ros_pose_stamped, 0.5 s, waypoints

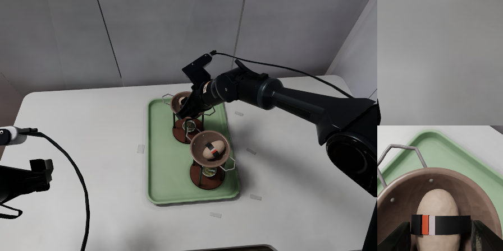R 441 -16 142, 45 37 -81, 64 -77 0, 46. L 211 321 262, 68 5 -73, 7 -100 0, 99. Camera -10 24 699, 56 -4 -83, -8 -100 0
right_pose: {position: {x: 0.4408, y: -0.0156, z: 0.1424}, orientation: {x: -0.896, y: -0.323, z: -0.286, w: 0.104}}
right_gripper: {position: 0.0464}
left_pose: {position: {x: 0.2114, y: 0.3212, z: 0.2621}, orientation: {x: -0.930, y: -0.035, z: -0.365, w: 0.012}}
left_gripper: {position: 0.0985}

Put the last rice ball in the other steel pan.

right_pose: {position: {x: 0.3680, y: -0.1015, z: 0.2312}, orientation: {x: -0.905, y: -0.238, z: -0.341, w: 0.091}}
right_gripper: {position: 0.0652}
left_pose: {position: {x: 0.2114, y: 0.3212, z: 0.2620}, orientation: {x: -0.930, y: -0.035, z: -0.365, w: 0.013}}
left_gripper: {position: 0.0998}
